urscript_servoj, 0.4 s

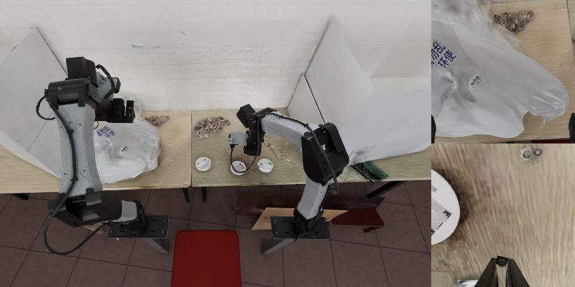R joints 31 105 74 -55 1 -50, 295 -126 49, 5 2 -100, 99 -16 5, 9. L joints 12 76 98 -83 6 10, 274 341 306, 49 0 -87, 1 -100 1, 98. Camera -186 41 867, 54 -2 -84, 0 -100 3
servoj([0.5424, 1.8339, 1.2838, -0.9636, 0.0117, -0.8707]) # right
rq_move(231) # right
servoj([0.2171, 1.3311, 1.7141, -1.4544, 0.1093, 0.1798]) # left
rq_move(0) # left

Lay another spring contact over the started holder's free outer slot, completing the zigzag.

servoj([0.4381, 1.5981, 1.0440, -0.9014, 0.0092, -0.9472]) # right
rq_move(240) # right
